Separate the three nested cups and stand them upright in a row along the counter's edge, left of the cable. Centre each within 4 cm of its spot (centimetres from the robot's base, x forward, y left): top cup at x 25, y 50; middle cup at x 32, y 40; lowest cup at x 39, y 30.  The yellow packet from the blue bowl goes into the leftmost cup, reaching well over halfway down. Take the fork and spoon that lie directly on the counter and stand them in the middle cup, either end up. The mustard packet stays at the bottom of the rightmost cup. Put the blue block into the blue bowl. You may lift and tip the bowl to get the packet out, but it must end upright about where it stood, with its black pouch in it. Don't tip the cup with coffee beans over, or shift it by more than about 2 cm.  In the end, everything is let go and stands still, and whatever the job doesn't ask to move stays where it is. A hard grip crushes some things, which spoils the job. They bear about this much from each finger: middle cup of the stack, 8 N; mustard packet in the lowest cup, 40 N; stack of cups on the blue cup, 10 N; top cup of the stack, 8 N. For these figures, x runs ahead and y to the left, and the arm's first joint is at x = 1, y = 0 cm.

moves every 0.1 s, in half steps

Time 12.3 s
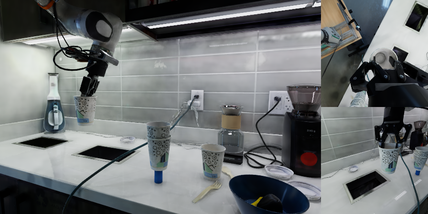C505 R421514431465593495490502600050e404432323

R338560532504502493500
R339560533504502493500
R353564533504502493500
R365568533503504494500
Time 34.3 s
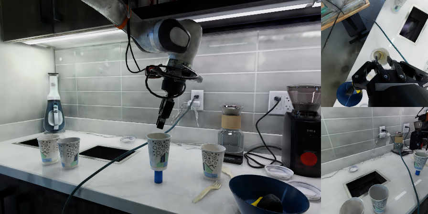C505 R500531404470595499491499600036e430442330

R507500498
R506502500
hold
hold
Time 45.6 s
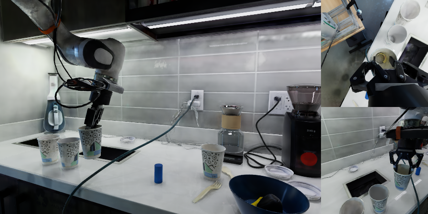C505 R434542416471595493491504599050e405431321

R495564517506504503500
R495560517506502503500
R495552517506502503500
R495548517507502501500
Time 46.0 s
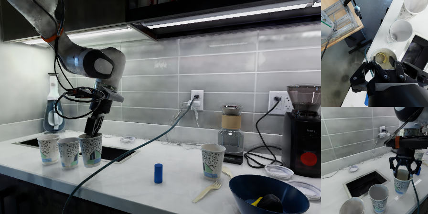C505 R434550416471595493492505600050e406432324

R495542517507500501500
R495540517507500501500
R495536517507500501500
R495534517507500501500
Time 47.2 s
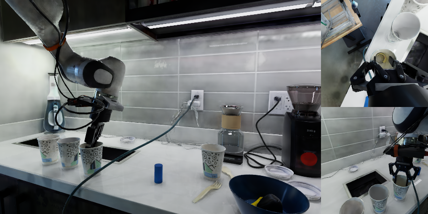C505 R434557417471595493492505600043e409434327

R497512514507498501489
R496512510506500503500
R497508506
R500504503
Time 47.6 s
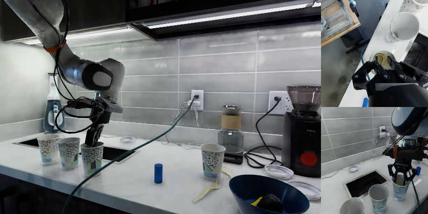C505 R433559418470595496492502600036e409434327

hold
hold
hold
hold
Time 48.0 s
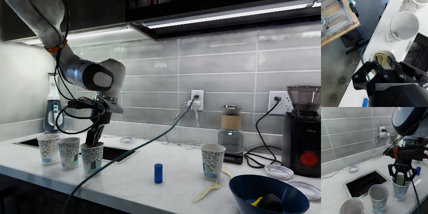C505 R433559418470595496492502600036e409434327

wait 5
R503474500
R503448500
R507410498
R508380494
R542368474499498499500
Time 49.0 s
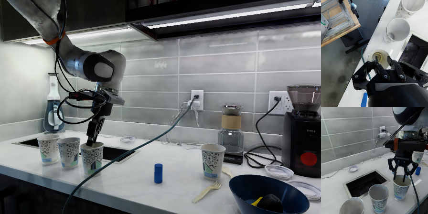C505 R435549419470595497491500600036e407432324

R573370457500496497500
R616406432501490493500
R650440414503486489500
R666472404503484486510
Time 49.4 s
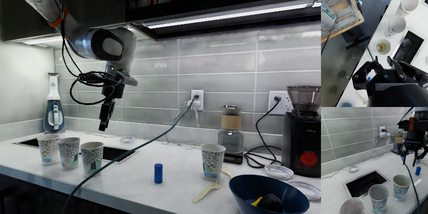C505 R452535412475597501488496599037e405431317

R670488403501482484510
R667494406501480484508
R669494413504478482500
R673496420505476480500
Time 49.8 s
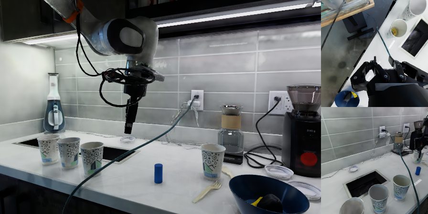C505 R477534397482598502479494598047e408431315

R677500421505476477500
R679504423505476477500
R681506423505476477500
R681506423504476479500
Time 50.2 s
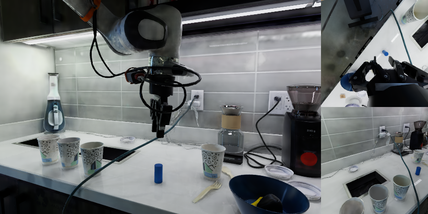C505 R502533385493600507468491594047e413432314

R684506422504476479500
R686514424504478482500
R686522424504478482500
R680542430504480484500
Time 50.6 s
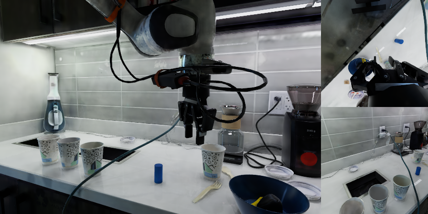C505 R528535371503599511458492590047e422435316

R674560435503482486500
R653580448503484489492
R637594457501488490492
R610596470500490494494
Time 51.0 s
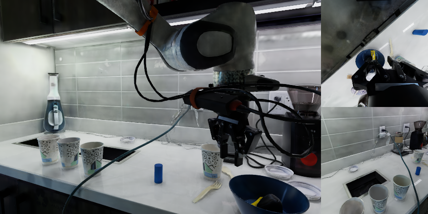C505 R548546361508599513452492587038e435441318

R592592478500494497500
R573576488
R562562491
R547536498
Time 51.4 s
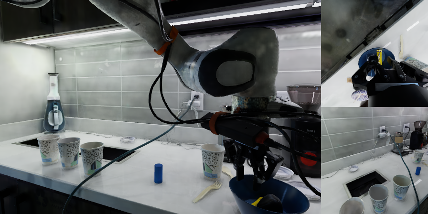C505 R556558358508599514451492587038e444448320

R533518501
R524504504
R518498504
R516500504
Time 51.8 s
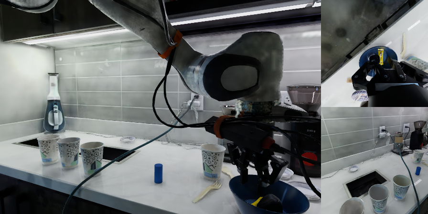C505 R558559358508599514450492586038e446449321

R513502504
R510504501
R507504501
R503502500
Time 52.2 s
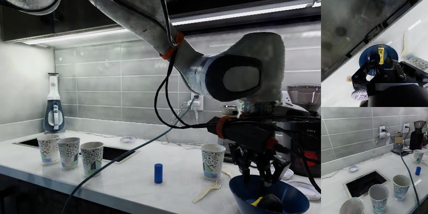C505 R560559359509599514450492586038e447450321

hold
hold
R496498499
R496498499
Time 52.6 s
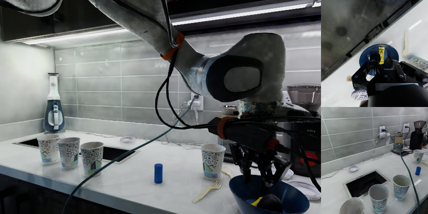C505 R560559359509599514449493586038e447451322

R496498499
R496498499
R496498499
R496498499
R497498500
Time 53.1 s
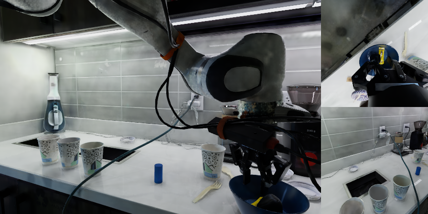C505 R560559358508599513450493586038e447451322

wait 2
R496510501
R493524502
R492540503500502500500
R492554503
R494560503
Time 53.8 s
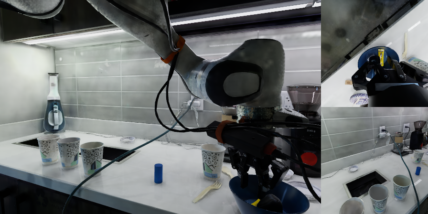C505 R559563359506599513450492586038e448452322

R499560501
R501554501
R503546500500502494500
R504538501500502494500
